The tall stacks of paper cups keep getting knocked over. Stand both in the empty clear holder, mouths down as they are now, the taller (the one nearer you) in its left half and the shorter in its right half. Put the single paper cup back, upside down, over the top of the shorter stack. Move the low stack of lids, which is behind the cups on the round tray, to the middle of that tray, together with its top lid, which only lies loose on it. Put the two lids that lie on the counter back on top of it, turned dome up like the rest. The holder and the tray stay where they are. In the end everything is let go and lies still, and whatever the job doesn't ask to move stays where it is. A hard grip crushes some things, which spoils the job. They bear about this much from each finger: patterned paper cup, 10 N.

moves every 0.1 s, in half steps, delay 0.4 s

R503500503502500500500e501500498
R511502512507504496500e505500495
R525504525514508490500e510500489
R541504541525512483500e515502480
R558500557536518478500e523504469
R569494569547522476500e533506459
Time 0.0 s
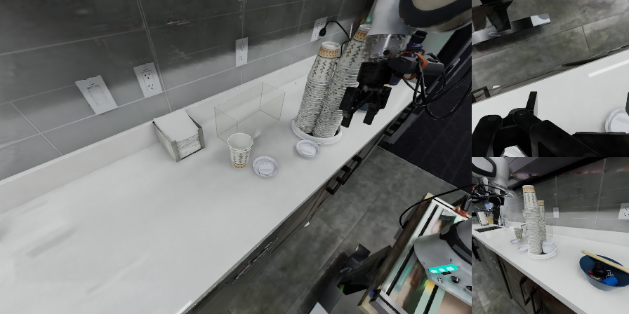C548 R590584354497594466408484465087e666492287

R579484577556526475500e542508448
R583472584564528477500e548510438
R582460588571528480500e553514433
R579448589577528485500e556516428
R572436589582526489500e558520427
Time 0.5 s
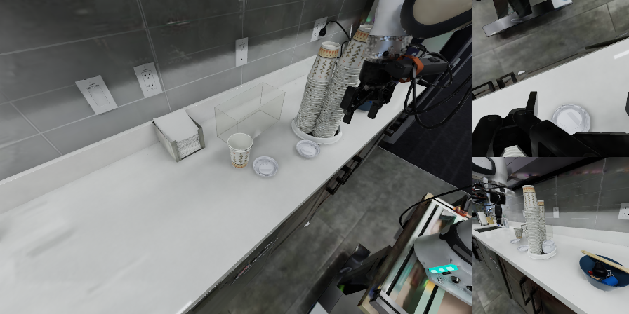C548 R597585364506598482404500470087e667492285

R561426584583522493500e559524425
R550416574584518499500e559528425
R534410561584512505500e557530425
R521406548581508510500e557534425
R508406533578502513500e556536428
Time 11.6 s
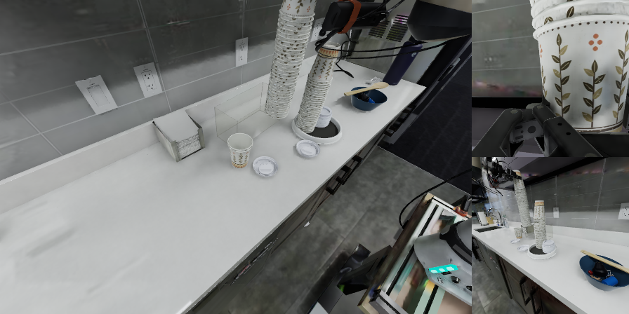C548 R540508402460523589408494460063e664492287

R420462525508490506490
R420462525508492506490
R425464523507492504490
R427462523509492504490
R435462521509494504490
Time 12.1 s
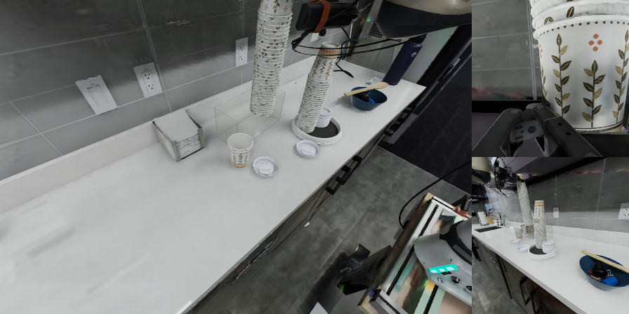C548 R527509405456522587410494457063e655493295

R441464519509494504490
R449464517507496504490
R454464516507496504490
R456464515507496504490
R458464515509496502490
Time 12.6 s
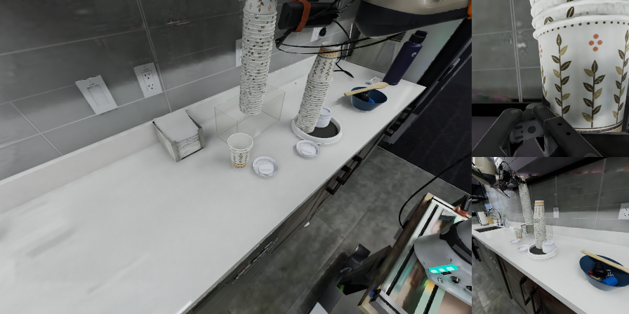C548 R518509407454521586411494454063e649494300

R460464514509496502490
R464466513509498502490
R472466513509498502490
R476466512509498502490
R480464509509498502490
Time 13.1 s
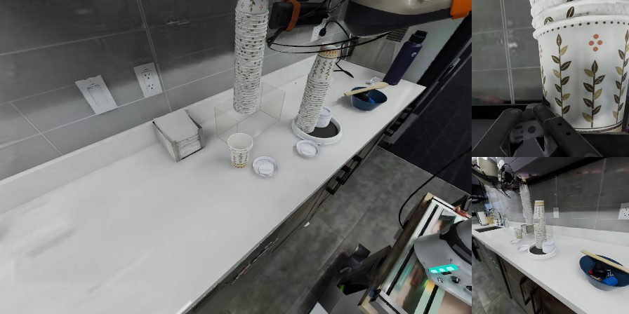C548 R513508408453521585412493453063e645495303

R482464509507498502490
R484464508507498502490
R484466508507498502490
R485470508506498500490
R489480507
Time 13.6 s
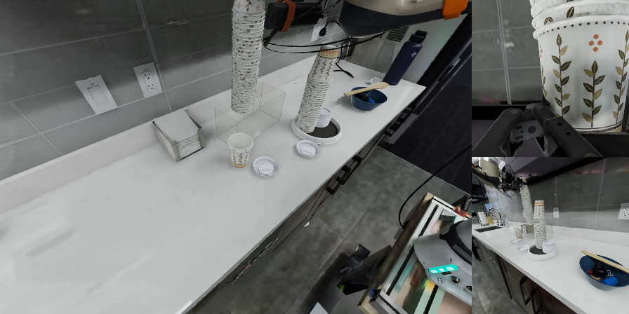C548 R511509409452521585412493453063e644496304

R493490506
R497498505
hold
R504502501
R504502499
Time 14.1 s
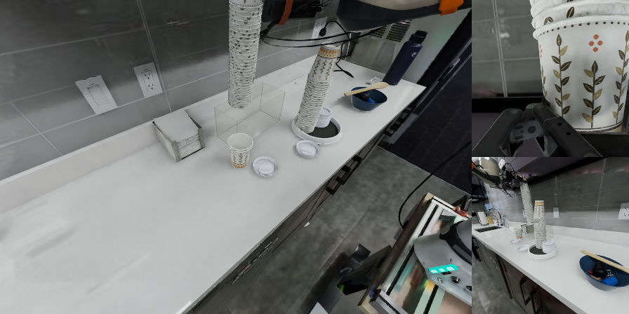C548 R509504410451518586413493452063e643496305

R503500497
R503500495
R503500497
R503500497
R503500497
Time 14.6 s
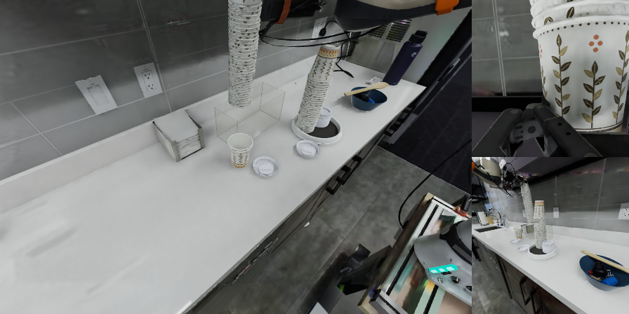C548 R508504410452518586413494452063e642496306

R503500497
R500522500
R494542501
R490572509496500499490
R485594514492500500490
R484596517492500500490
R484598519492500502490
R485598520492500502490
R487600522490500502490
R490578517492500502490
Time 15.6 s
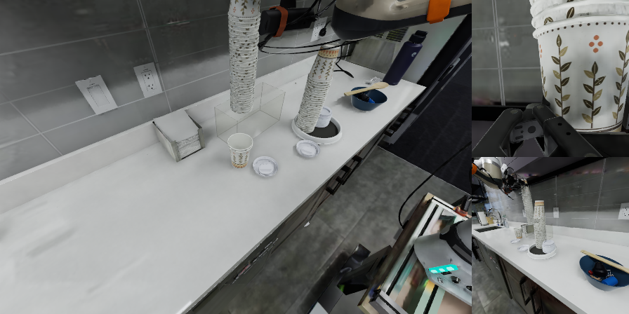C548 R507512411452519585413496451063e641497307

R490578517492500502490
R487582516492500502490
R488592518490500501490
R489596515490500501490
R491596513492500502490
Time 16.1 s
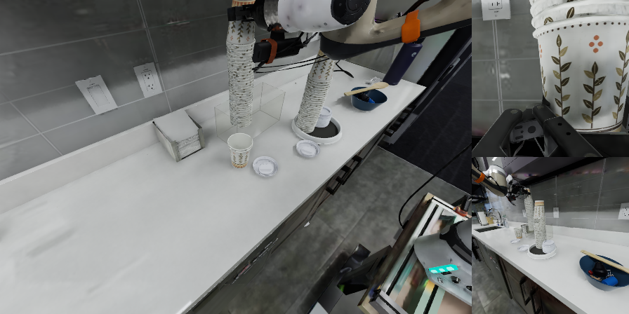C548 R505529415452523585412496452063e637499312

R494576508495500503490
R497558505
R500534502
R502518500
R504510499499500504514
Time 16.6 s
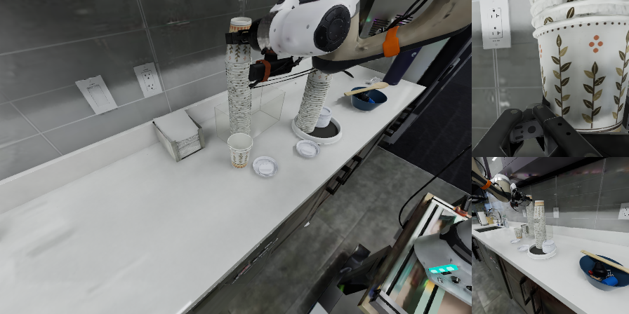C548 R503544418453527584412496452063e633502315

R504508499499500504509
R503508497499500502509
R503508495
R500512494
R500514494
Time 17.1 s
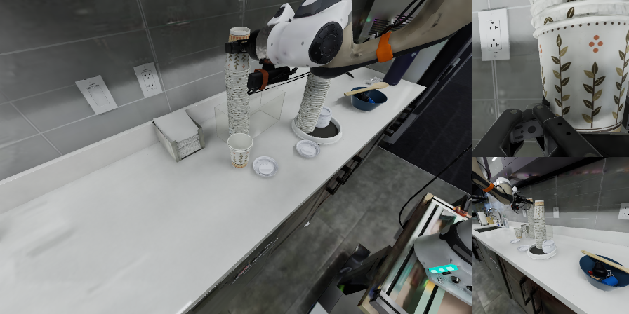C548 R503549418452527584413495451066e632503317

R501514496
R501512496
R501510496
R501506498
hold
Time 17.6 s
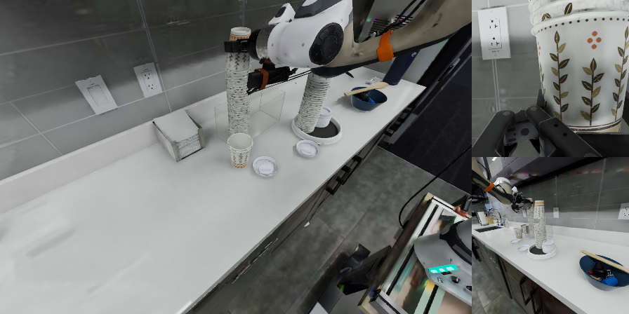C548 R503549418452526584413494452072e632503317

R500500498498500500515
R500500498498500500515
R500500500498500500512
hold
hold
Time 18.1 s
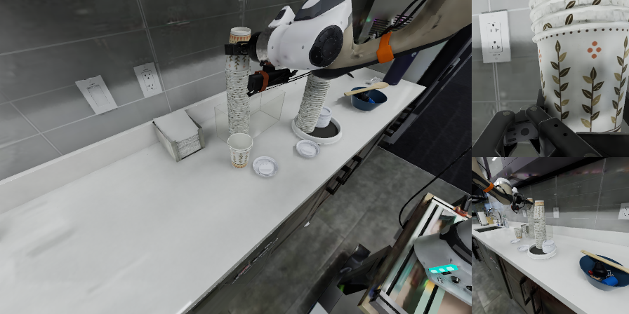C548 R503550418452527584413494452073e632503317

hold
hold
hold
hold
hold
hold
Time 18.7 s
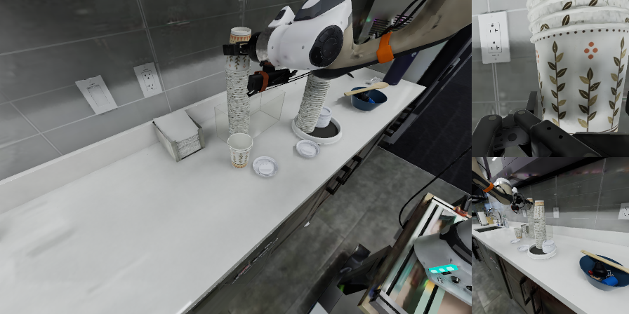C548 R503550418452527583413494452087e632503317

R512494481499500494500
R523492459496500491500
R537488435493498487500
R549486415492498484500
R554486406491498482500
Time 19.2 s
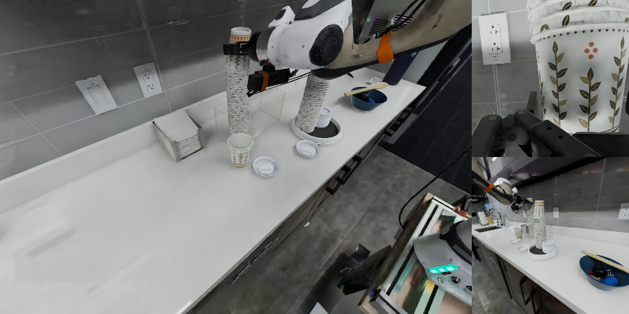C548 R503550418452528583413493452087e632503316

R568492410491502482500
R582500417491504482500
R591506427491506482500
R603514451494510485500
R610520470495512487500
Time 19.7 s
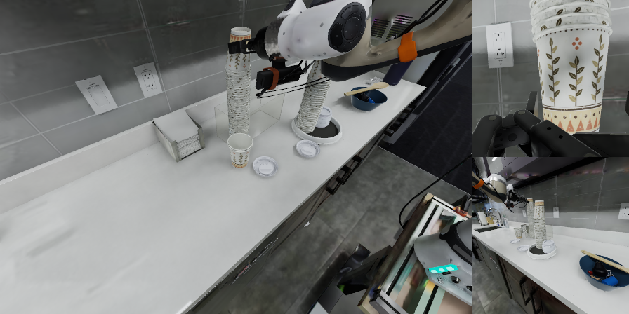C548 R508548408453536581413494452087e638499310

R616526487497516488500
R620528500497518488500
R619528505498518490500
R619526505498518490500
R587518502500514492500
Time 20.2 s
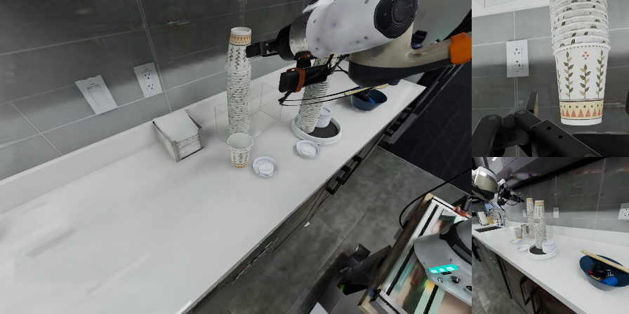C548 R522548398457544579411496454087e649494299

R587516501500514492500
R589518502498514492500
R602522505498516490500
R582516504499514490500
R585514503499514490500
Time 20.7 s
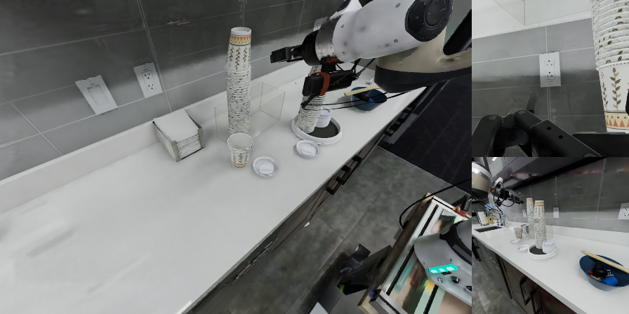C548 R540552399465547581407496462087e658492292

R590516504500514492500
R603520507498516490500
R582514506500514492500
R584514505500514492500
R588514506500514492500
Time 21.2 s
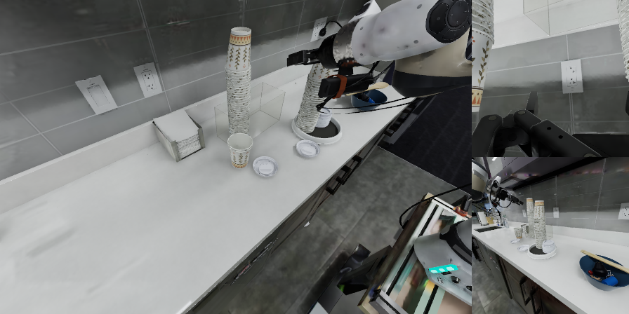C548 R553555399471550582405496469087e664492287

R601520509498516490500
R583514508499514490500
R576510516504514491500
R568508522506512492500
R565508527506512492500
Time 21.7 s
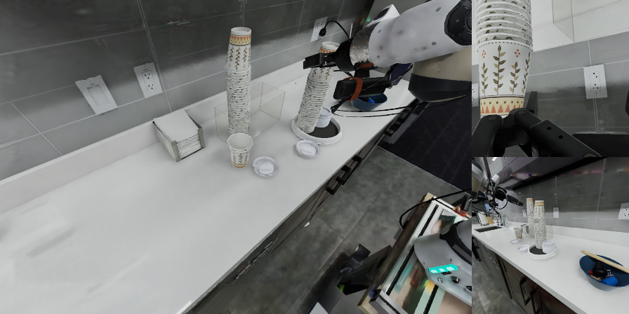C548 R567558401477552582403496476087e669493282

R561506530508512492500
R550504526509510494500
R537500526511510495500
R527498526511508495500
R521496526511508495500
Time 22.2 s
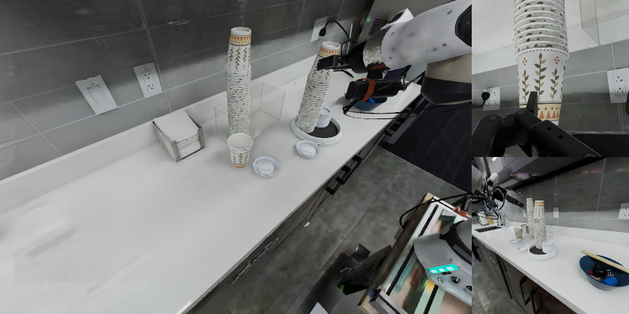C548 R579560404484553583402497483087e672493279

R518496529511506495500
R516498529511506495500
R514498531511506495500
R509500529509506496500
R506500525507506496500
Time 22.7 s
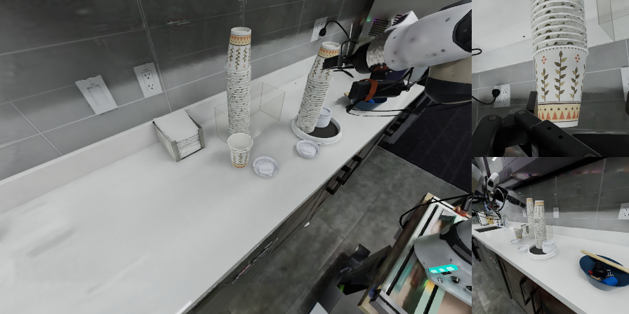C548 R585561407487551585401497486087e672493278

R502500522507504494500
R501498520507504494500
R501498520507504494500
R501498520507504494500
R499498519505502495500
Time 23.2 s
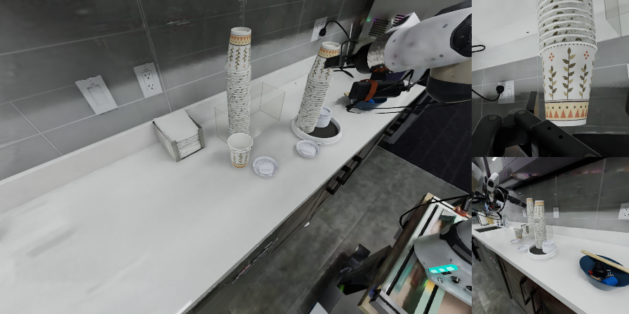C548 R587561408488549586401497488087e672493278

R495498514
R494498508
R495498503
hold
hold
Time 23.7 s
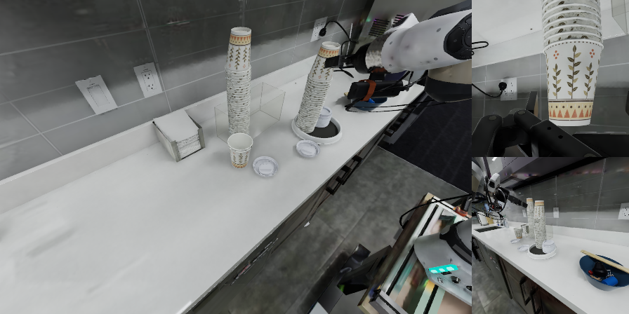C548 R588561410490548587401499489087e671493279

R503498497
R503500497
R503500497
R503500497
R503500497
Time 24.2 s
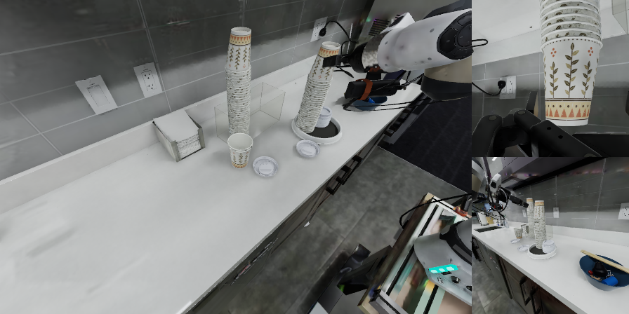C548 R586561411490547588401500489087e670493281

R503500495
R501500496
R501500496
R501504518503500503500
R500506539508502506500
R496512567511502510500
R488518583509500512500
R482522585507500513500
R479524580502498510500
R477522572500498506500
R478518561497496505500
R480516552497496503500
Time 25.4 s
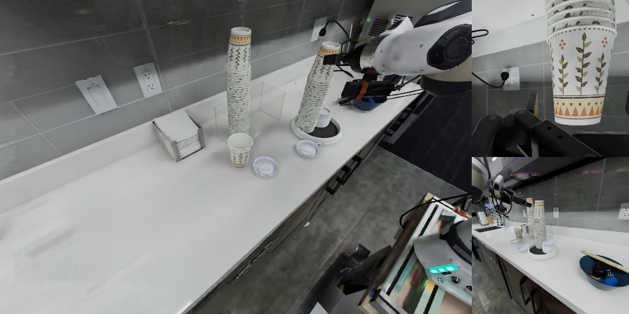C548 R588561418491540591400497491087e667492284

R485512537497496503500
R486512533497494503500
R487512528495494503500
R489512530494494501500
R489512530494496501500
